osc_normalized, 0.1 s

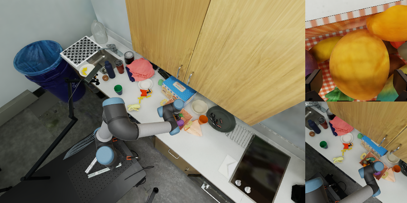R 611 -172 88, 10 6 -99, 31 94 9, 85. Camera 123 -327 1272, 35 29 -89, 64 -77 0

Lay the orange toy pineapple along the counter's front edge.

[0.001, 0.001, -0.015, 0.000, 0.000, 0.000, -1.00]
